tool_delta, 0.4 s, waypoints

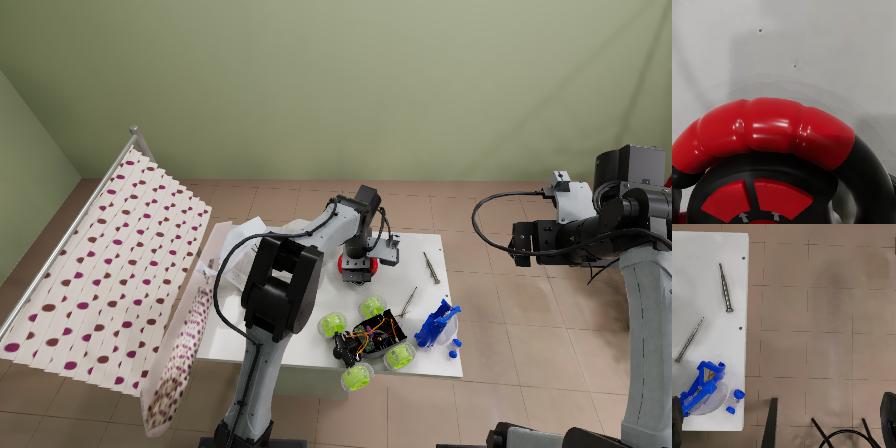R 341 478 352, 3 86 50, 100 -1 -4, 98. L 52 751 510, 15 98 14, -7 15 -99, 96. Camera 788, -1 76 65, 100 1 0

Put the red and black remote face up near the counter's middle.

R500500500 L501505525499500501460
